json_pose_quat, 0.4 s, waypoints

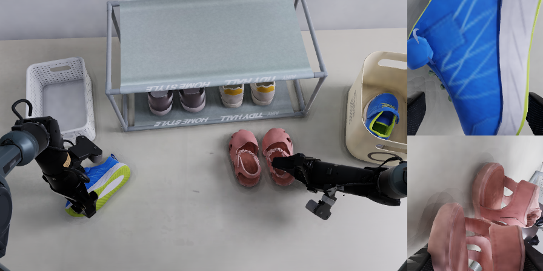R 305 -179 48, 38 76 -53, 2 57 82, 58. L 232 296 43, -26 -6 -96, -64 -73 22, 93. Camera 9 8 855, 43 0 -90, 0 -100 0
{"right": {"position": [0.305, -0.179, 0.048], "rotation": [0.168, 0.098, 0.868, 0.456], "gripper": 0.058}, "left": {"position": [0.232, 0.296, 0.043], "rotation": [0.078, 0.924, -0.356, -0.113], "gripper": 0.093}}

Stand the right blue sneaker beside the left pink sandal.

{"right": {"position": [0.311, -0.178, 0.053], "rotation": [0.179, 0.092, 0.862, 0.465], "gripper": 0.019}, "left": {"position": [0.230, 0.291, 0.040], "rotation": [0.082, 0.922, -0.362, -0.111], "gripper": 0.094}}
